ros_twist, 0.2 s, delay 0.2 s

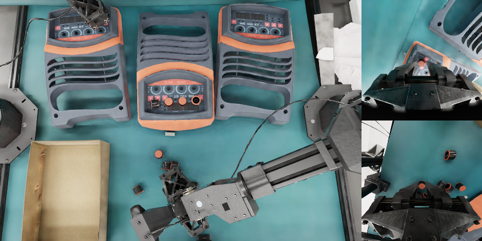R -198 -14 15, -7 14 -99, 88 47 1, 20. L 275 195 91, 5 -9 -99, -85 -52 0, 30. Camera -128 -12 675, 20 -2 -98, -2 -100 1

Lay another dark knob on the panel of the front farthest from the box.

right_twist: {linear: {x: 0.004, y: -0.007, z: 0.165}, angular: {x: -0.01, y: -0.02, z: -0.15}}
right_gripper: {position: 0.005}
left_twist: {linear: {x: -0.024, y: -0.004, z: 0.156}, angular: {x: 0.00, y: 0.00, z: 0.20}}
left_gripper: {position: 0.031}
